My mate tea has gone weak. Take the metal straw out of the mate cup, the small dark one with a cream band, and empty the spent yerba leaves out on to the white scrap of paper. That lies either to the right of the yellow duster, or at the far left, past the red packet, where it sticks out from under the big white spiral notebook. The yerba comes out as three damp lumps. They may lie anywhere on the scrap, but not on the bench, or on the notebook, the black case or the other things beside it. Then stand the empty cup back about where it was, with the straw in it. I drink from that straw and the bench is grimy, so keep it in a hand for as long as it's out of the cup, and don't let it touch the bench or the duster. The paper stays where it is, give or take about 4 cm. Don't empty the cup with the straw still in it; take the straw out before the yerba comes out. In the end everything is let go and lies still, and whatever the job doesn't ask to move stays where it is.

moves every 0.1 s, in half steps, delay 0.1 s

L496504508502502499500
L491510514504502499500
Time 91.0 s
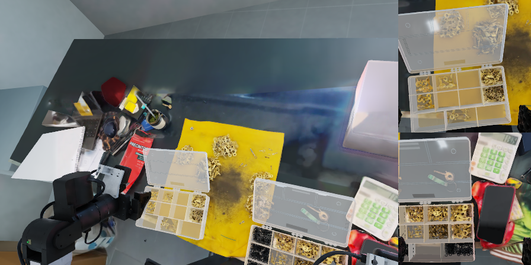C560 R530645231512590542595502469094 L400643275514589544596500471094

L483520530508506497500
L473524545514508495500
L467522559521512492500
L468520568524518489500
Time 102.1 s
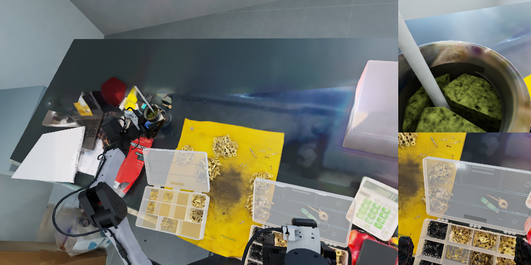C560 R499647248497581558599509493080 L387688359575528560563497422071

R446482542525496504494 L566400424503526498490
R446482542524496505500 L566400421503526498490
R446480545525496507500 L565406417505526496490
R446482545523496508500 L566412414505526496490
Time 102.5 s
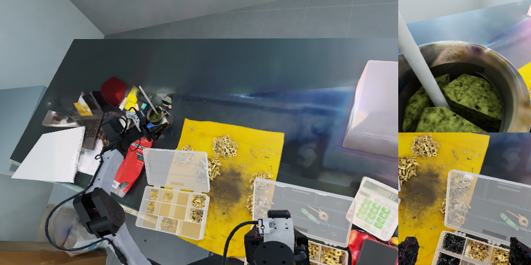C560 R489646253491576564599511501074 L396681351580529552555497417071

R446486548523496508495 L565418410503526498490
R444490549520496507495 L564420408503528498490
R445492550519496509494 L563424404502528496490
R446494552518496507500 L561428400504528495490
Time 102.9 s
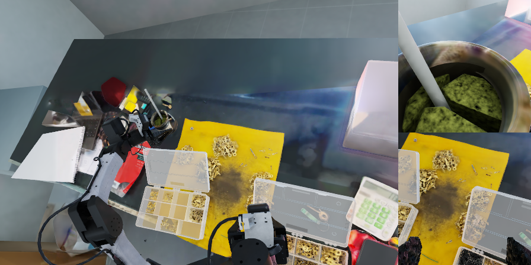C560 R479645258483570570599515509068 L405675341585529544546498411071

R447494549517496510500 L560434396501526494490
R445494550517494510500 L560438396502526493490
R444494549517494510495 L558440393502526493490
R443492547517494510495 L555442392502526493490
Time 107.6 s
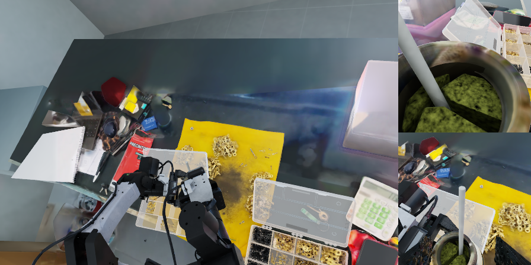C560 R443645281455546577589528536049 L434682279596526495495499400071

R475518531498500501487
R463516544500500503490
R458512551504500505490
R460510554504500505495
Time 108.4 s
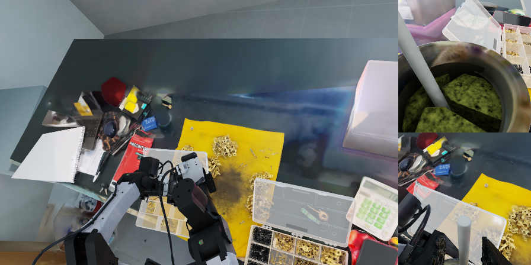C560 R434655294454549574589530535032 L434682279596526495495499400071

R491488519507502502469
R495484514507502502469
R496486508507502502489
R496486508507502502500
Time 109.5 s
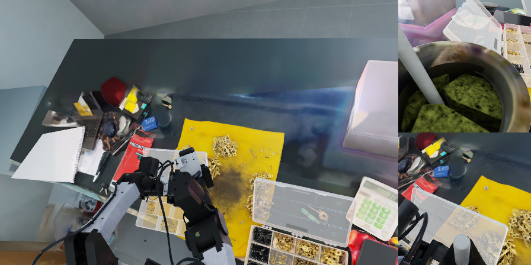C560 R433652297455550574589530535006 L433682280596526495495499400071

R518392531508500504496
R519406526
R529448519492498496496
R530502507481498491496
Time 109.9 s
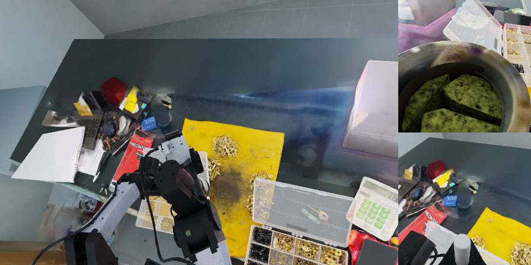C560 R433627304452536580587531538005 L434682280596526495495499400071

R524534499477498489496
R518550491477498489496
R516544491483498490496
R514534492487498492496
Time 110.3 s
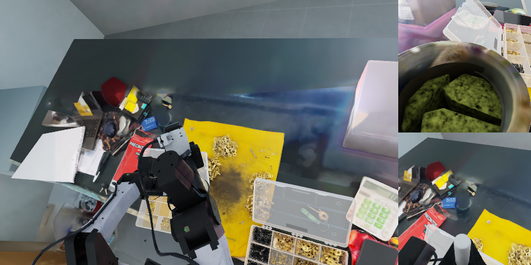C560 R434628305453541578588531536005 L434682280596526495495499400071

R514526492490498493496
R515526494490498493496
R514524495491498494496
R512520496492498493496
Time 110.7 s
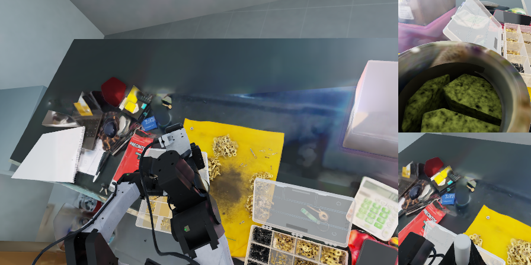C560 R435630304453544577588531535005 L434682280596526495495499400071

R510514497496498495496
R504508499
R500504500
hold
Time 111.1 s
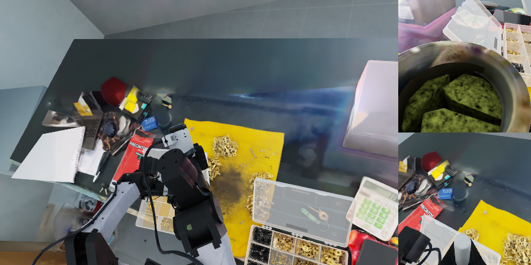C560 R436631304454546576588530536005 L434682280596526495495499400071

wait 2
L490500500500494500490
L480500500500490503490
L462498503501480504490
L446490510506472505490
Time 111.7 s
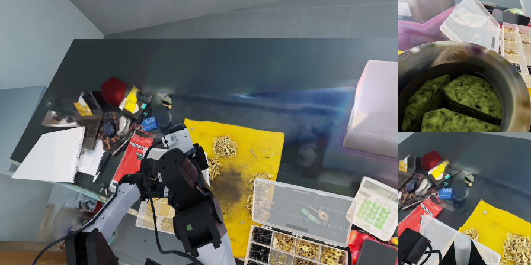C560 R436631304454546576588530536005 L432684278596527495497494400071

L426482517512460506490
L418478521514456509490
L414482521513452511490
L411484524513452511490
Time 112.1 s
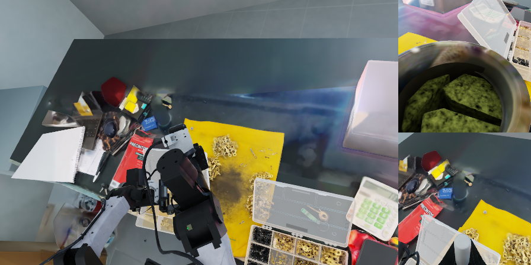C560 R436631304454546576588530536005 L420684277594530516519493402071

L409486525511452512490
L407486526511452512490
L406484524509452513490
L405484523509452513490
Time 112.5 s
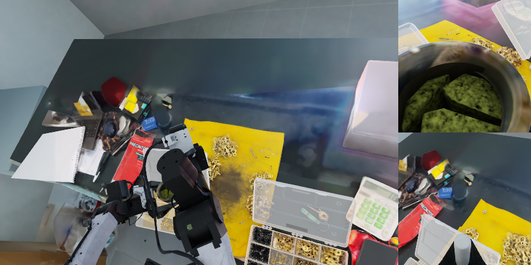C560 R436631304454546576588530536005 L407684278586534538543492410071

L404484521509450513490
L404486521509450516490
L401486521509450516490
L399482525509450516490
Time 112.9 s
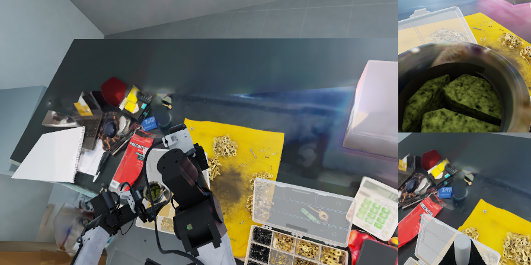C560 R436631304454546576588530536005 L393684279573539556564491424071

L396482524507450517490
L395482523507450517490
L394480521507450517490
L391480521507448517490
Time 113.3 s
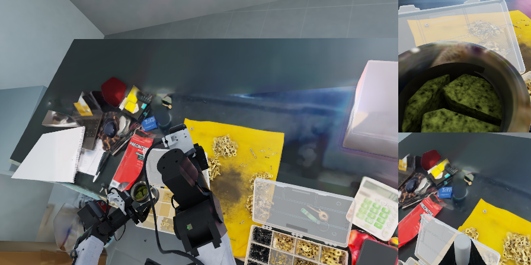C560 R436632304454546576588530536005 L380685279556544570581490442071

L388478520506448518490
L385474520507446520490
L384472521507446520490
L381470521507446522490
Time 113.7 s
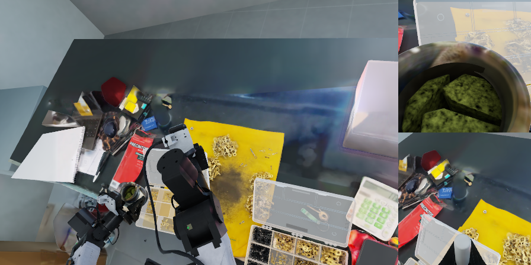C560 R436631304454546576588530536005 L367687280537549579592488463071

L378468520507444522490
L374466518507444522490
L370462519507442522490
L367458519508442524490
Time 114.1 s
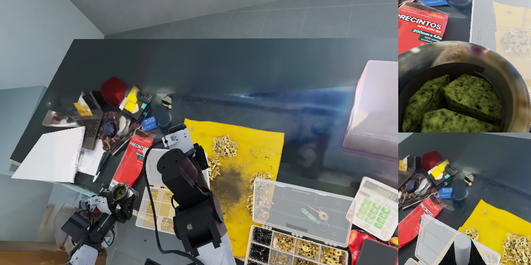C560 R436631304454546576588530536005 L354688280518555582598488486071

L367456521508444524490
L371452523509448523490
L379444525512454526490
L387436526513458528490
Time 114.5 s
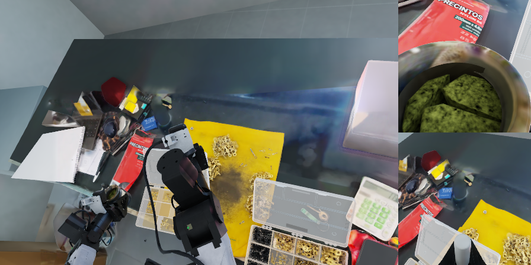C560 R436631304454546576588530536005 L344691279501561579599487508071

L395432526516464528490
L402432525516468528490
L409432525519472529490
L415432523519476529490
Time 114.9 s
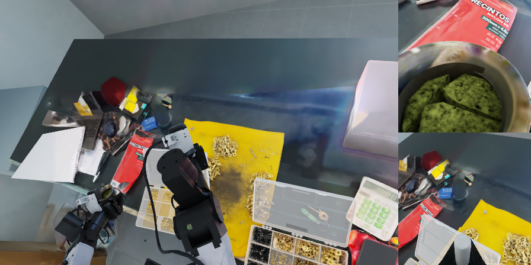C560 R436631304454546576588530536005 L338692279493564577598489519071

L418430523519476529490
L416428525520476530490
L416426525520476530490
L419426525520480530490
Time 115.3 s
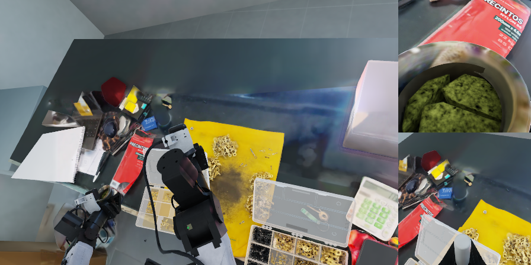C560 R436631304454546576588530536005 L335692279488565575596489525071

L426426525520484530490
L432426525521486529490
L436426525521486529490
L436428525521488529490
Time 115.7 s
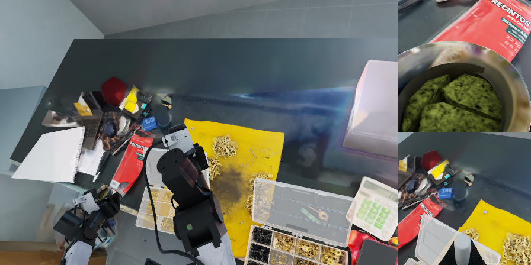C560 R436631304454546576588530536005 L334692279487565575596489527071

L436426525521488529490
L442430523521490529490
L455444520518492524490
L470458517514496519490
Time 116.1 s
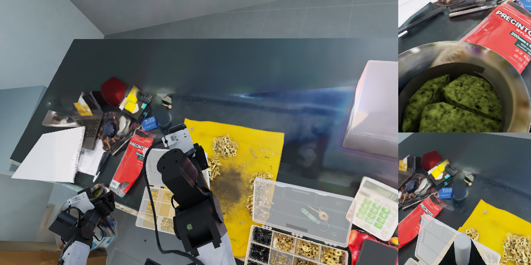C560 R436631304454546576588530536005 L328687281479561576595494531071

L481468514511498514490
L486472511509500513490
L492480509507500510490
L496486505505502506490
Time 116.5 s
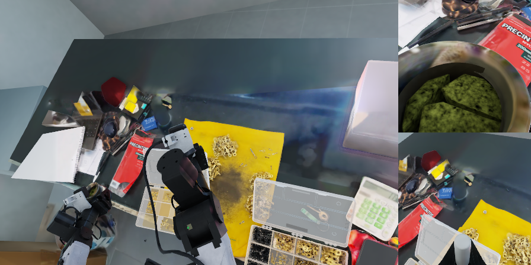C560 R436631304454546576588530536005 L326684282475557578595498532071

L500492503
L503496500
L504498499
L504498499
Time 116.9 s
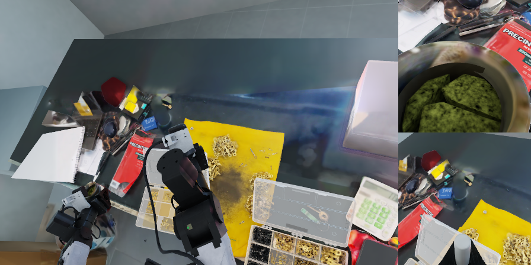C560 R436631304454546576588530536005 L325683282474556579595499532071

L504498499
L504498499
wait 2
L504502499
L503504500
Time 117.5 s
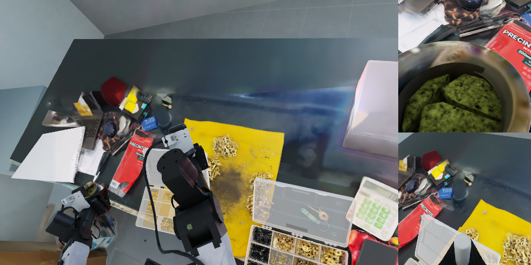C560 R436631304454546576588530536005 L325683282474555579595499532071

L503504500
L494506505498498504490
L484508509497496510490
L464512519494492519490
L443518527491488532490
L426526537486484538490
L414524541483482545490
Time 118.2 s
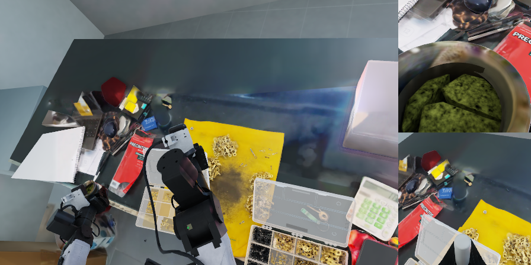C560 R436631304454546576588530536005 L321685285466555577593510534071

L405516543482478550490
L399508542482476553490
L398506540478474554490
L398506538474474552490
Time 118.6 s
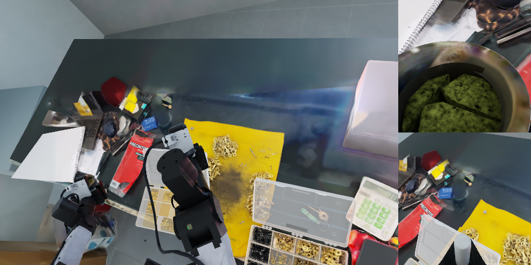C560 R436631304454546576588530536005 L309688292450552569587532538071

L402508535472472550490
L405510533468472548490
L407516529466470545490
L409518528462470543490
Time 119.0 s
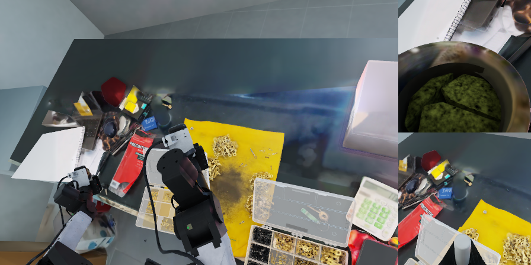C560 R436631304454546576588530536005 L296688300434548557574555539071

L411520524461470541490
L414522521458468538490
L417528519456468535490
L421532518454466532490
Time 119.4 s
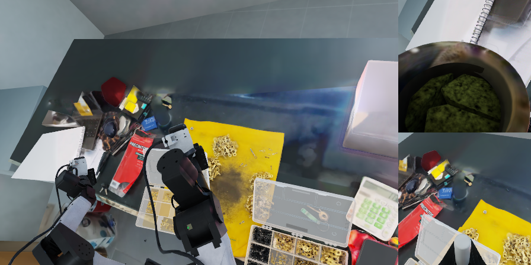C560 R436631304454546576588530536005 L283688307420542543557574535071

L428544513449466525490
L433556507445466520490
L441572501440466517490
L448586496437464512490
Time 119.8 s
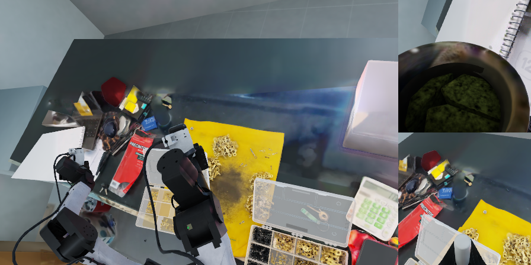C560 R436631304454546576588530536005 L271688313410535527541587528071

L460594492436466507490
L472598489436468505490
L489594481435476503490
L497586480437482502490
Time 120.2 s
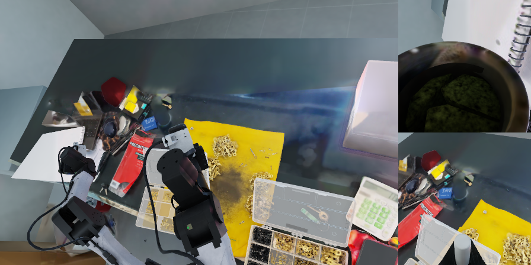C560 R436631304454546576588530536005 L263695317406532510533594512071

L503574478437490499490
L507564482442494498490
L508556484443498497490
L509554488446500498490
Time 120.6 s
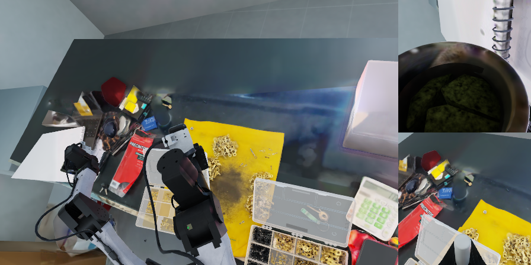C560 R436631304454546576588530536005 L262698317405532504532594491071

L509556488448500496490
L512558489449500495490
L512558489452498496490
L511556487455498496490
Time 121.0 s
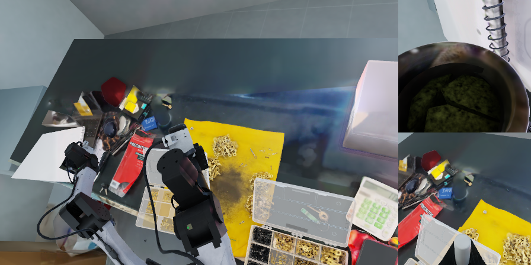C560 R436631304454546576588530536005 L262697318405532503530592475071

L511556487455498496490
L511556487456498495490
L511552487456498495490
L512550486456498495490
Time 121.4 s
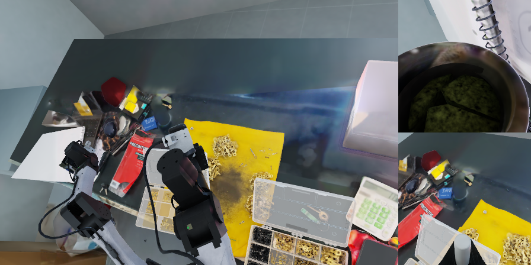C560 R436631304454546576588530536005 L262697319405532503528588462071

L512542486456498495490
L512538486455498496490
L511530484455498496490
L511526484458498496490
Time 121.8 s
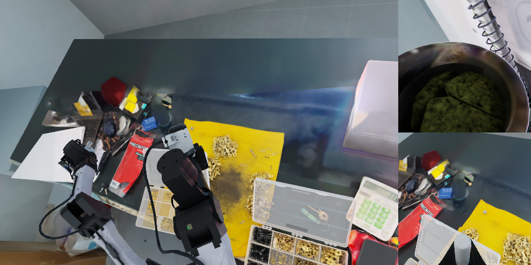C560 R436631304454546576588530536005 L262695319405532503526583450071

L511522484458498496490
L511512484458498496490
L509502486460498497490
L509496486463498497490
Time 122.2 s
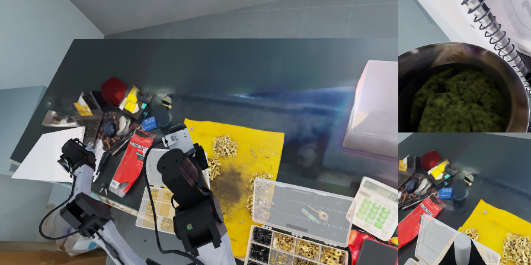C560 R436631304454546576588530536005 L262693320406533503524575439071

L511500484469496498490
L511502484472494499490
L511506484477494499490
L511506484482492499490
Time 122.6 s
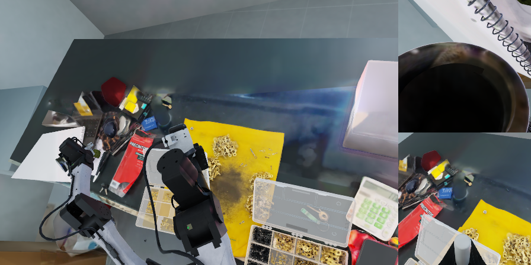C560 R436631304454546576588530536005 L261691320406533503523570432071

L511512484484492499490
L511510484484490499490
L511510484487490499490
L511510484487490499490
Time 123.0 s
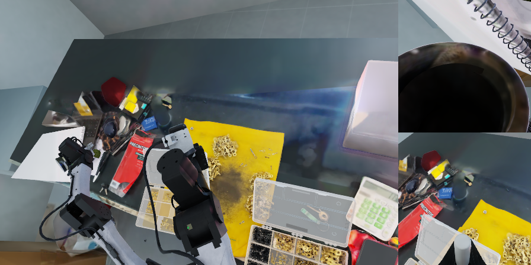C560 R436631304454546576588530536005 L262690320406533502523569431071

L509514486489492498490
L506514488492494499490
L503510490494496499490
L500508493
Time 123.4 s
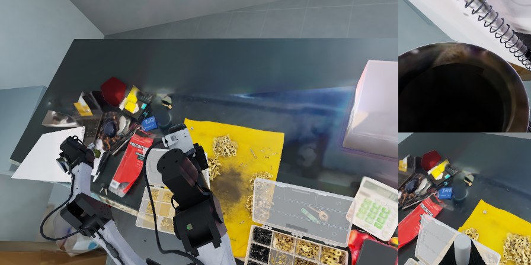C560 R436631304454546576588530536005 L263691318406533498525566429071

L499508496
L499508498
L500508500
L500508500
L499508498
L500508500
L500508500
L500508500
L500508500
L500508500
L507504500504502499490
L513498498509504498490
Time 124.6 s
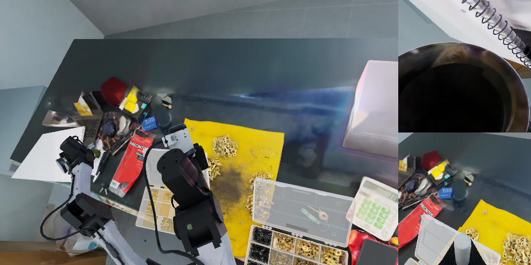C560 R436631304454546576588530536005 L263691318406534497526565428071

L530486493520510500490
L542460496534516502490
L557436503550522503490
L561404515568524507490
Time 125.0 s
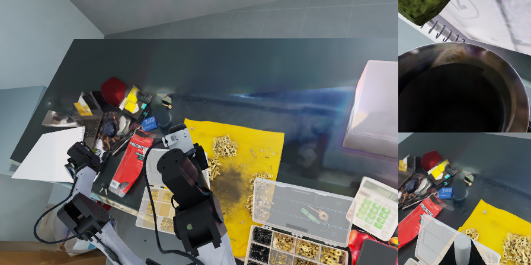C560 R436631304454546576588530536005 L270701311408540499528561426071

L568388522578526507490
L573390525582528507490
L575402524583528501490
L578416522579530496490
